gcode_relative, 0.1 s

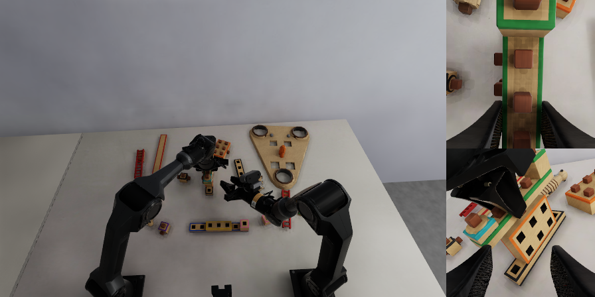R 348 -49 112, 68 68 -27, 55 -72 -42, 50. L 415 30 109, 27 0 -96, -3 -100 -1, 31. Camera -96 -35 887, 62 0 -79, -3 -100 -3

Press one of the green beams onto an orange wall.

T1 G91 G1 X0.0 Y0.0 Z0.0 A0.0 B0.0 C0.0 S49.7
T2 G91 G1 X4.9 Y-5.2 Z2.3 A-1.2 B-1.1 C-0.3 S0.0
